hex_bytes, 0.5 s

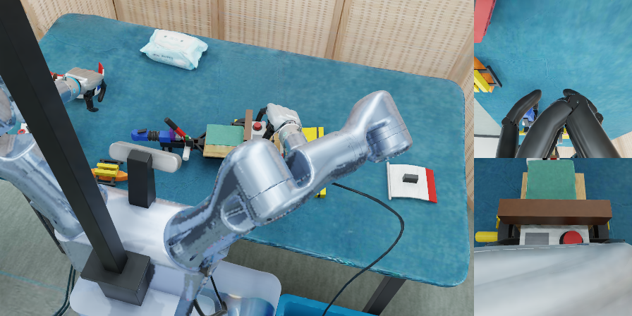R 64 955 782, -69 72 6, 7 -2 100, 73, tips -12 84 129, -25 144 145, -25 80 84, -39 82 69, -57 80 62. L -370 959 888, 44 89 -9, 16 2 99, 27, tips 26 93 114, 56 115 139, 46 80 85, 53 84 62, 67 80 48. Camera 1058, 1 80 59, 100 -1 0

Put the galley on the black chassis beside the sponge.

7B98097BA7F17FC805AE1800800800800800800800800800800800800800800800AAD9B3691869A56857C33800800800800800800800800800800800800800800800
